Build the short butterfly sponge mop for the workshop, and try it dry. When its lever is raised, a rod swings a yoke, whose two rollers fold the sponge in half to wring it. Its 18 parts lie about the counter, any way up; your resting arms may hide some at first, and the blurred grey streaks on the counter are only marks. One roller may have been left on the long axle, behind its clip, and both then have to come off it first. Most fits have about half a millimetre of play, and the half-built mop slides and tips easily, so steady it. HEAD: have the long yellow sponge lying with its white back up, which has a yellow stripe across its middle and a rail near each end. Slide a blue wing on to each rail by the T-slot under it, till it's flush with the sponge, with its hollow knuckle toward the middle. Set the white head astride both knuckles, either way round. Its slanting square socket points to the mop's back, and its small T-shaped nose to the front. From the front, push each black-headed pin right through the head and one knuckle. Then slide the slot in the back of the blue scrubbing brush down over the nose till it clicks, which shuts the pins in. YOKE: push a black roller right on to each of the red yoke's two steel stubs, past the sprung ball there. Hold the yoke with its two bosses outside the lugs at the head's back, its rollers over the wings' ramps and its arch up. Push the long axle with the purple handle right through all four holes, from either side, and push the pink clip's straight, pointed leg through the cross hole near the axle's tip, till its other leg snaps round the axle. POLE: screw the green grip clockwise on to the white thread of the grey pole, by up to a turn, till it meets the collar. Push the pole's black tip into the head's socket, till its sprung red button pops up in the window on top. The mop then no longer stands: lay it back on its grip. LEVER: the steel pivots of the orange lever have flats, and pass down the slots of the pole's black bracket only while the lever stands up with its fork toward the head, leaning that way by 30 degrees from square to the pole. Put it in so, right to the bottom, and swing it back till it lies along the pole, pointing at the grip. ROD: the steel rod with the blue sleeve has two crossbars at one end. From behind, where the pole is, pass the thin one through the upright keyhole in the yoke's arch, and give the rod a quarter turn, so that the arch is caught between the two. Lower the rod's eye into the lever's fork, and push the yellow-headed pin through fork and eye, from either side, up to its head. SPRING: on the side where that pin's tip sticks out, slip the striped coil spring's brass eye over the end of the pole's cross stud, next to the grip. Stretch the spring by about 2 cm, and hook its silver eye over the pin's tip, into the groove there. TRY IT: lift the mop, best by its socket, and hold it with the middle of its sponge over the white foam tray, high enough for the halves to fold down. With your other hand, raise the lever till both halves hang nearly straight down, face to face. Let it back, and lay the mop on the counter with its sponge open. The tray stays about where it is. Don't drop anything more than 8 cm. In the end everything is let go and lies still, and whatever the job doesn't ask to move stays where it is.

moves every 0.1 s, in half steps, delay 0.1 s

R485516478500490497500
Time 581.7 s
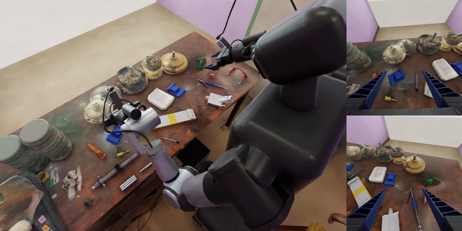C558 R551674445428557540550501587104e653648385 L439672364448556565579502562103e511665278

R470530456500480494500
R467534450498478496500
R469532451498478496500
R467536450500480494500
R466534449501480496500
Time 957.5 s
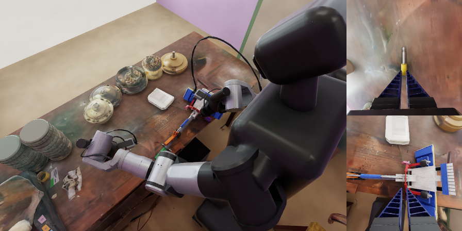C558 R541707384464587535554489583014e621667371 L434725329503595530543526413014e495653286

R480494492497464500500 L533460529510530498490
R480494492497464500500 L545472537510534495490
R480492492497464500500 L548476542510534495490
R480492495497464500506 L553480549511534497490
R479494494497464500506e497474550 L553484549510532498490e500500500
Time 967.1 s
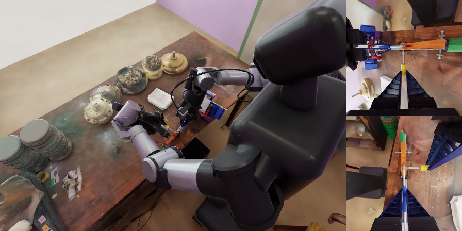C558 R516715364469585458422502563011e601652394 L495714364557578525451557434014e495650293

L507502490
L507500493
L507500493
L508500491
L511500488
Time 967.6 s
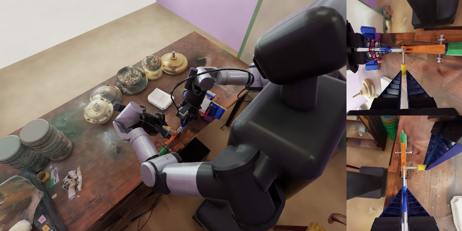C558 R516715363469585458422503562011e601652394 L496713363556579525450557434014e494651289

L500500500
R496500504 L500500500500500500490
R496500504
hold
hold
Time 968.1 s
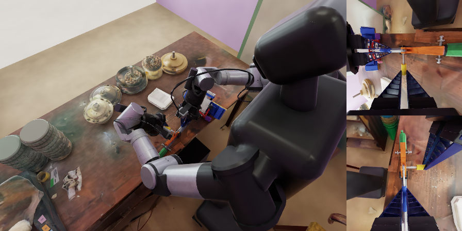C558 R516715364469585458422503562011e601652394 L497714362556579525450556434014e494652288

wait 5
L501500499
L501502499
L504502496
L505502494
L507500493
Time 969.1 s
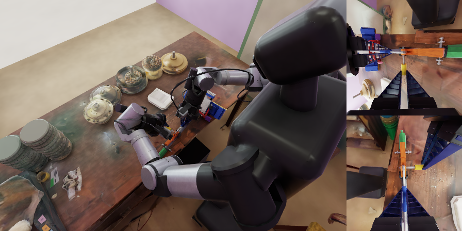C558 R516715364469585458422503563011e601652394 L498714362556579526450557434014e495652287

L507500493e491498483
L508500494e491496480
L508502491
L508502494
L507502493
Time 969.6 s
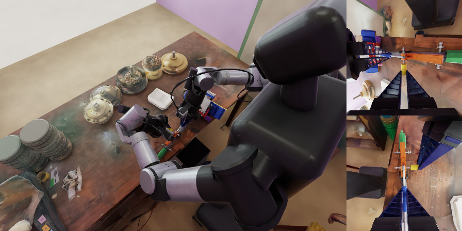C558 R516715364469585458422503563011e601652394 L500713360556579525451557434014e494653284

L508502491
L507502493
L505502494
L505502494e491494486
L504502496e490494490
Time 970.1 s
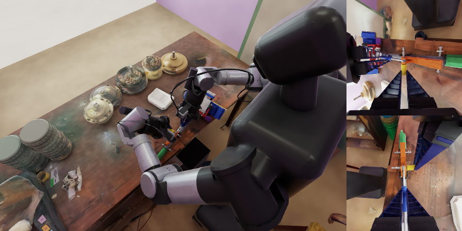C558 R516715364469585458422503563011e601652394 L502713358556578526451557434014e494654281

hold
hold
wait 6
R500500500500500500514
R500500500500500500514
R500500500500500500511
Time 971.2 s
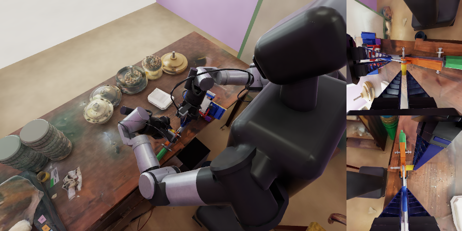C558 R516715364469585458422503563018e601652394 L502714358556579526450557434014e493653280

hold
hold
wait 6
R510474512
R521446528500502500500
R523442546504514504500
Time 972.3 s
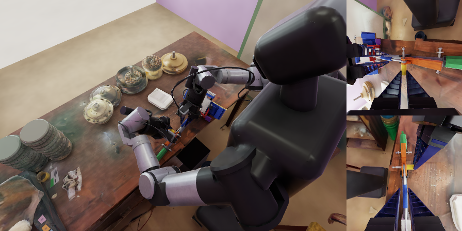C558 R517712365469585458422503563024e603651396 L502714358556579526450557434014e493653280

R523452552504524507500
R530466553504530507500
R533470556505534510500
R521482530503520506500
R525486532502520504500
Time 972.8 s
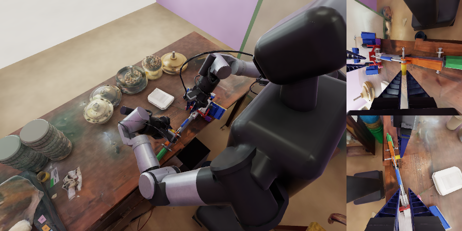C558 R524701379456584470439496579024e617648400 L502714358556579526450557434014e493653280

R533482547502530507500
R527490536503520506500
R528488529503520506500
R538484544504530507500
R531490534504520504500
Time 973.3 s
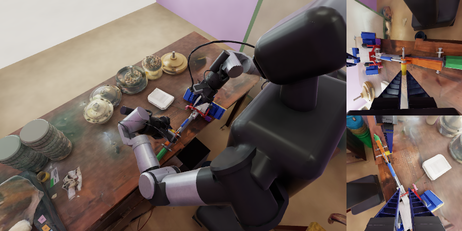C558 R531697389446582483458491591024e630648399 L502714358556579526450557434014e493653280

R532492530502520504500
R544490544502530507500
R536496534503522506500
R536496531503522506500
R547494541503530506500
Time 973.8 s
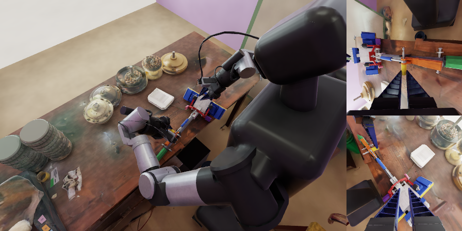C558 R539695398439580497479487597024e644646394 L502714358556579526450557434014e493653280

R541498533503522503500
R541498530503520506500
R551496542504528507500
R546500532502522504500
R543502530502522504500
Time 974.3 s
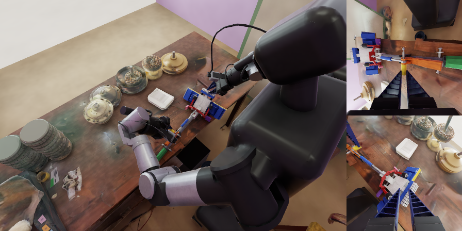C558 R551694408437576514503484599024e657644386 L502714358556579526450557434014e493653280

R554502539503528506500
R546502530502524504500
R548504531502524504500
R554504536503526508500
R551508531503524506500
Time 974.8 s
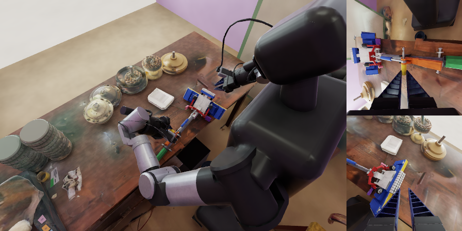C558 R564695418438571532528482594024e666643373 L502714358556579526450557434014e493653280

R552508529502524504500
R556506534502526507500
R553510531502524504500
R553512531502524504500
R559512533503528506500
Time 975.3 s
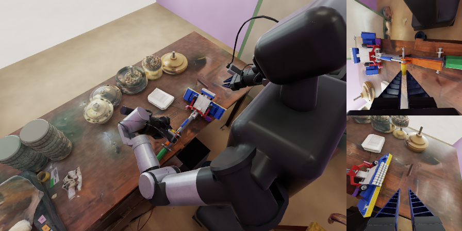C558 R576696426442568545546482587024e670643361 L502714358556579526450557434014e493653280

R558512529502526504500
R556512528503524506500
R562514533503526506500
R559518528500526506500
R558516529503526506500
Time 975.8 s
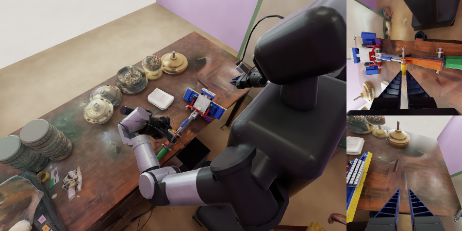C558 R590699434451564559566483573024e671645348 L502714358556579526450557434014e493653280

R562518531503526506500
R557516526502524504500
R559516528502524504500
R563520529503528506500
R560520524503526506500
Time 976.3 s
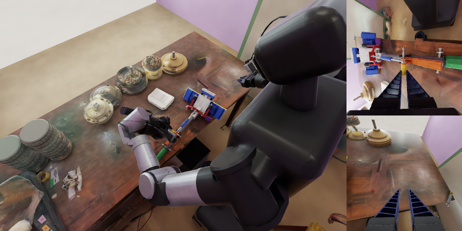C558 R605703442463559571582485556024e667648339 L502714358556579526450557434014e493653280

R556520522502524507500
R562520528503526506500
R556520525502524504500
R555520524502524507500
R560522526504528507500
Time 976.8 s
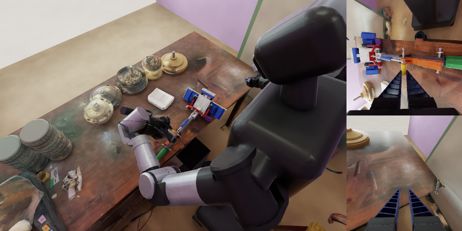C558 R620708448477556579593488536024e661653334 L502714358556579526450557434014e493653280

R556522522503526506500
R553522522502524507500e490510507
R562524525503526506500e492510512
R553524519502522504500
R550526520502524507500
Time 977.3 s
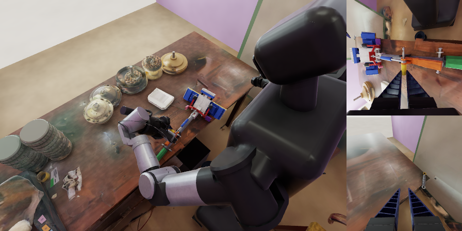C558 R636714454493553584599493513024e655657334 L502714358556579526450557434014e493653280

R554524521503526506500
R550524517503524506500
R527514509502514504500e502502513
R521512506500510503500e510496512
R524514506501510501500
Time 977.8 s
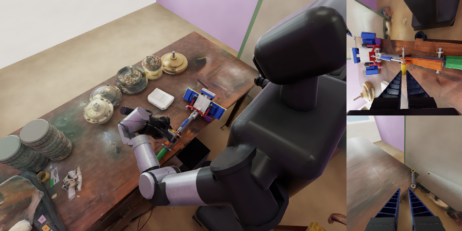C558 R646718458506551586600497494024e650661336 L502714358556579526450557434014e493653280

R526516508501512501500
R519512506500510503500e500502511
R514508505500508503500e512496511
R513508504
R513510501500504500500
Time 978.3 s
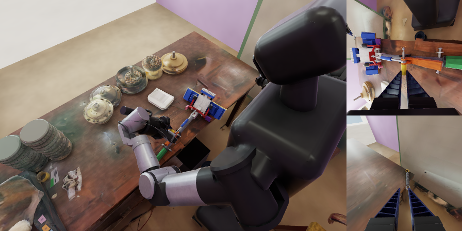C558 R651721460512550586599499486024e650662338 L502714358556579526450557434014e493653280

R513506504501506501500
R510506504500506503500
R509504503500506503500e510496510
R504504501e513494507
hold
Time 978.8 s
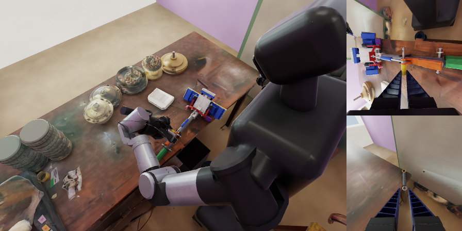C558 R654722461516550585598501481024e650662340 L502714358556579526450557434014e493653280

R503502497
hold
hold
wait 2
R503510514501498499500
R506518525
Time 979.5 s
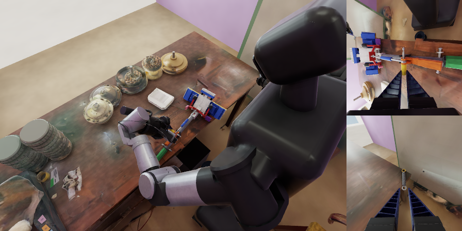C558 R654723461516550585598500482024e651662341 L502714358556579526450557434014e493653280

R506518525500498500500
R503510517e512494522
R502508513
R500510514
R500508514
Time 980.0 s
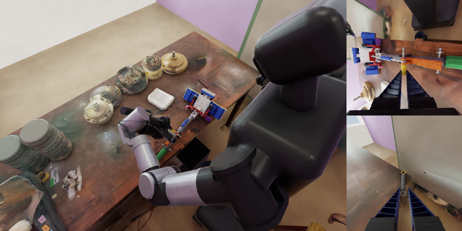C558 R656726466515550585599500483024e652661346 L502714358556579526450557434014e493653280

R500504514
R502506513
R500504508
R500504508
R500504511
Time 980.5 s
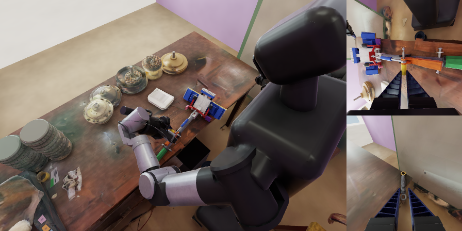C558 R656728468515550585599500483024e651662349 L502714358556579526450557434014e493653280

R499504507500500500476
R499502501499500499476e507496507
R501502499499500499489e507494504
R501502499500500500490
R501502499500500500490
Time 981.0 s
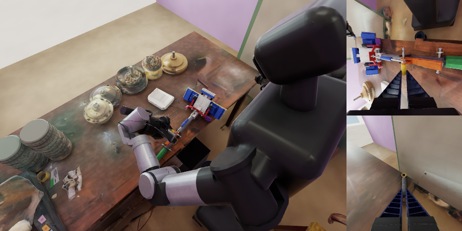C558 R656728470515550585599500483011e652661351 L502714358556579526450557434014e493653280

hold
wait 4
R500474497499502501490
R496446496497504503490
R483414492492512509490
R473402485483522515490
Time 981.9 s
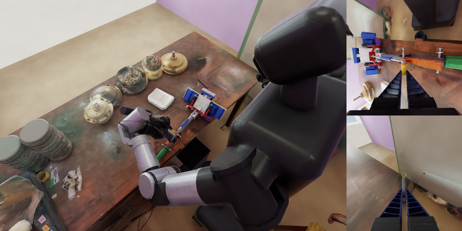C558 R656721468517553583598501479011e655659350 L502714358556579526450557434014e493653280

R464394483484524518490
R461396480484524518490
R457404476484524518490
R454406476486524517490
R452416469485526519490
